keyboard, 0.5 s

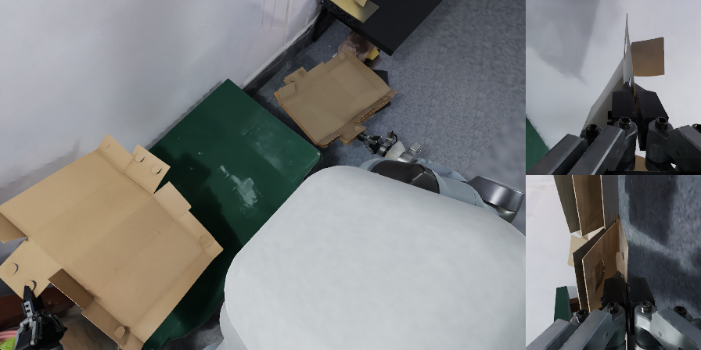R 380 1033 475, -69 30 66, 18 95 -25, 2. L -472 587 -72, -46 0 89, 1 -100 0, 2. Camera 1194, 0 96 27, 100 0 0

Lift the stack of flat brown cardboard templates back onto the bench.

R> a9 r105 w2 q1 x2 L> x2
